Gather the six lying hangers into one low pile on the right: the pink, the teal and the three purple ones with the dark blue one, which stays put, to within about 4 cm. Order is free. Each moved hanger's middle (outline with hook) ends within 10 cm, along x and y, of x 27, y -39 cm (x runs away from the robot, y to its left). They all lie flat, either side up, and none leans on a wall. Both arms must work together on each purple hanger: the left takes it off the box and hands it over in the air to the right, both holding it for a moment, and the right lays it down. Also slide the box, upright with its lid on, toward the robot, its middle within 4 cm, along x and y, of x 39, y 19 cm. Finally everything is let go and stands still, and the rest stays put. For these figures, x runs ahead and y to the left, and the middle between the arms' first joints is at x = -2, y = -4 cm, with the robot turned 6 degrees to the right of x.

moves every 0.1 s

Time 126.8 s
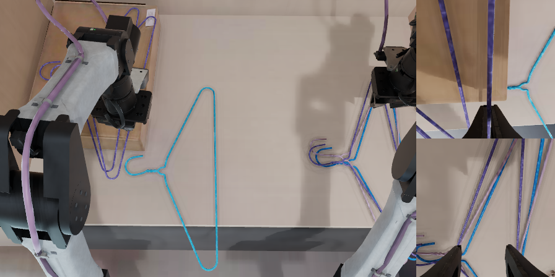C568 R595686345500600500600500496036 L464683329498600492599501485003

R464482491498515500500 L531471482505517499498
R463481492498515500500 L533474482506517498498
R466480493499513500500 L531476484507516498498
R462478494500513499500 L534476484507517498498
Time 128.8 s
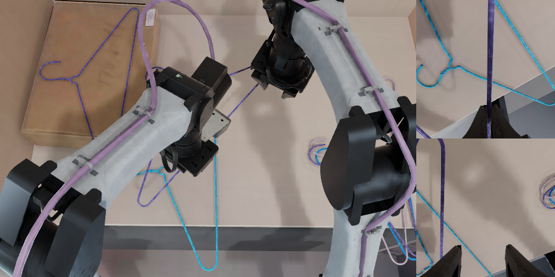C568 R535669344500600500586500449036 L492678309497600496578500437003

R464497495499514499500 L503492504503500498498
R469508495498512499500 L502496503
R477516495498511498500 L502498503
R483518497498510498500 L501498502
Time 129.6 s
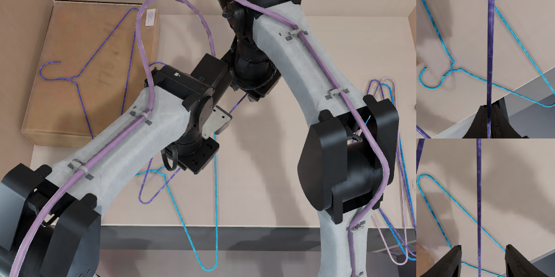C568 R522671343500600500578500438036 L493676310498600498577500437003

R498520499499502498500
R498521499
R498520499
R498519500
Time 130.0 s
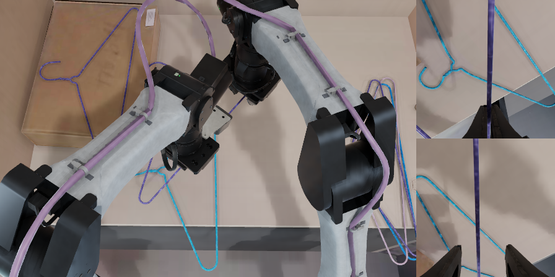C568 R522674342500600500578500437036 L493676310498600498577500437004

R498516499
R497512500
R498511499
R498510498
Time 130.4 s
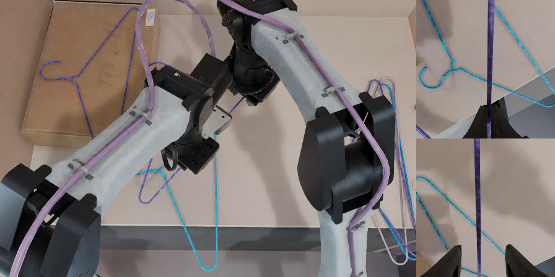C568 R522675343500600500578500437036 L493676310498600498577500437003

R498510498
R498510498
R498509498
R499506499
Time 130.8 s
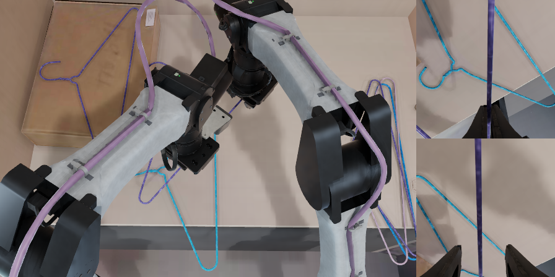C568 R521677342500600499578499437036 L493676310498600498577500437003

R501503500
hold
hold
hold
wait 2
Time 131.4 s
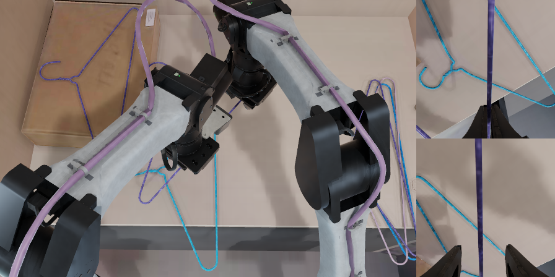C568 R521678342500600499578499437036 L493676310498600498577500437003

R501499500500500500465
R500499501500500500465
R499499501500500500485
hold
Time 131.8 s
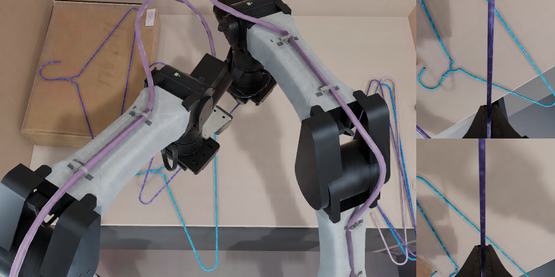C568 R521678342500600499577499437003 L493676310499600498577500437003

hold
hold
hold
hold
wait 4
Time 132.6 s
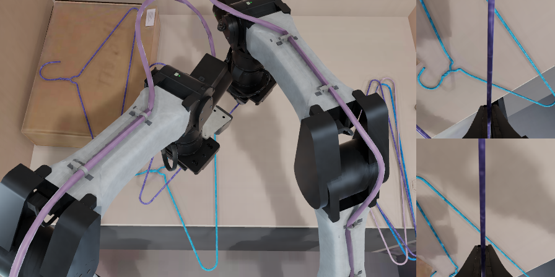C568 R521678342501600499577499437003 L493676310499600498577500437003

L500500500500500500522
L500500500500500500522
L500500500500500500516
R500498500
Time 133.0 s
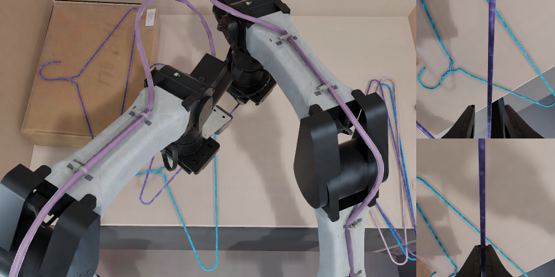C568 R521678342501600499577498437003 L493676310499600498577500437023

R499498500 L500494500
R499498500 L500488500
R510499500500498501498 L495482502500498501500
R520501500500496501498 L488480503499496501500
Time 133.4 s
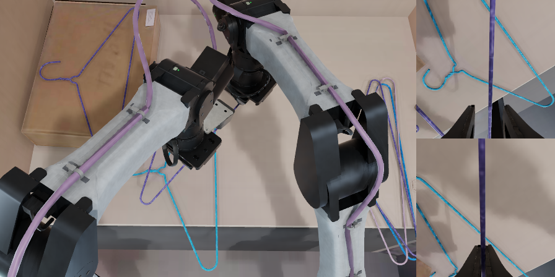C568 R521678342501600498578498437003 L494672311500600500578500437023

R534503500500494501498 L478488506498492502500
R544503499501492501498 L470497510497489502500
R541497501503492502498 L470503510496488502500
R539493503505490502498 L471506511497488502500
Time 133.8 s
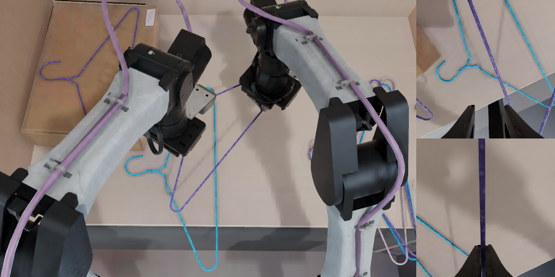C568 R534682341502600494580495440003 L487669316500600501584500446023

R538494504506488503498 L472507514497488502500
R536497502505488502498 L474509513497489502500
R538498502504488502498 L472511516496488502500
R541498503504488502498 L471513516496487502500
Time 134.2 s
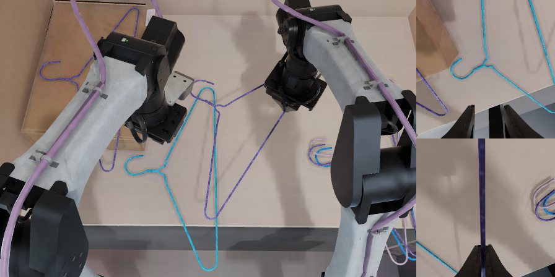C568 R546683341501600495584497447003 L479668321500600501590500456023

R538498502504488501498 L473514515496488501500
R539498501504488501498 L472514515496487501500
R540498501504487501498 L473513517496487501500
R537497501504488501498 L475513517496487501500
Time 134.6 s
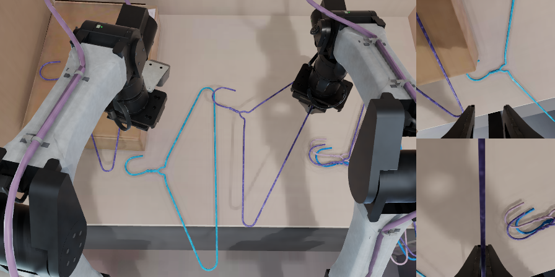C568 R559685341501600495588497453003 L470669327500600501595500469023

R540497500504488501498 L474513516496487501500
R541498500504487501498 L472514515496486501500
R537498499504488501498 L474514514496487501500
R539499499503488501498 L476517512495488501500
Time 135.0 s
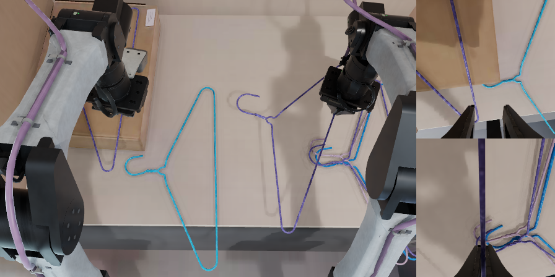C568 R572686341500600497592499460003 L463670333500600502598500481023

R539501499503487501498 L480521510495489500500
R536502499502488501498 L483522508495490500500
R539504500502488501498 L487529505496493500500
R540506501502487501498 L490535505497495500500
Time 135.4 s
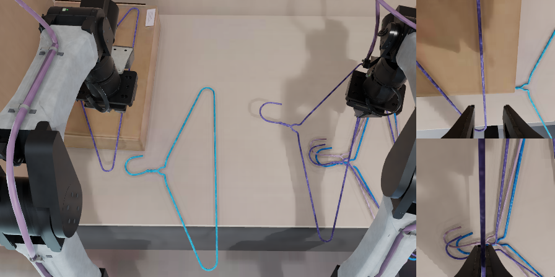C568 R585687339500600498595499468003 L458673336500600501599500489023

R537507503502488500498 L493537503497497500500
R539508503501488500498 L495539499495498500500
R541508503501487501498 L496536497495498500500
R538507503501488501498 L497532497496499500500
